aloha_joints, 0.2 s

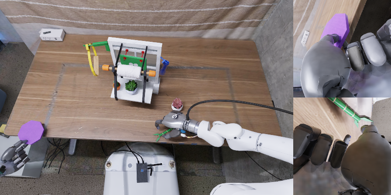R joints 47 -79 -158 -120 -32 6 -14, 334 -116 52, -19 34 -92, -87 -49 0, 33, tips -36 -145 233, -33 -184 234, -14 -149 135, 6 -152 126, 27 -155 120. L joints 96 29 -52 -91 -53 60 -29, 281 550 38, 83 -56 1, 1 0 -100, 7, tips -35 158 226, -36 171 226, -9 138 133, 10 140 129, 36 142 125. Camera 72 -47 947, 45 1 -89, 2 -100 0
[1.676, 0.499, -0.902, -1.584, -0.920, 1.048, -0.501, 0.08, -0.035, 0.158, 0.226, -0.036, 0.171, 0.226, -0.009, 0.138, 0.133, 0.010, 0.140, 0.129, 0.036, 0.142, 0.125, 0.822, -1.377, -2.752, -2.090, -0.557, 0.108, -0.247, 0.34, -0.036, -0.145, 0.233, -0.033, -0.184, 0.234, -0.014, -0.149, 0.135, 0.006, -0.152, 0.126, 0.027, -0.155, 0.120]

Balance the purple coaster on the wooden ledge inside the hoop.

[1.685, 0.496, -0.917, -1.600, -0.925, 1.060, -0.498, 0.00, -0.035, 0.158, 0.226, -0.036, 0.171, 0.226, -0.009, 0.138, 0.133, 0.010, 0.140, 0.129, 0.036, 0.142, 0.125, 0.822, -1.377, -2.752, -2.090, -0.557, 0.108, -0.247, 0.33, -0.036, -0.145, 0.233, -0.034, -0.184, 0.234, -0.014, -0.149, 0.134, 0.006, -0.152, 0.126, 0.027, -0.155, 0.120]
